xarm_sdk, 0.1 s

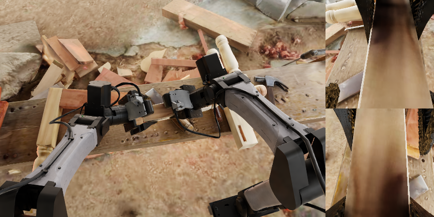R 336 -96 135, 18 69 -70, 97 -1 24, 47. L 351 -29 132, 13 -86 -50, -97 -2 -22, 80. Camera 49 10 799, 41 -11 -91, -26 -97 0
right.set_servo_cartesian([335.7, -96.2, 134.8, 161.0, -42.3, 102.2])
right.set_gripper_position(429)
left.set_servo_cartesian([351.1, -29.4, 132.2, -155.9, -56.7, -109.5])
left.set_gripper_position(723)

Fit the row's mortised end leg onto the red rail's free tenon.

right.set_servo_cartesian([338.4, -95.5, 142.8, 159.0, -41.6, 103.7])
right.set_gripper_position(28)
left.set_servo_cartesian([346.2, -27.4, 121.2, -156.5, -53.3, -109.6])
left.set_gripper_position(726)
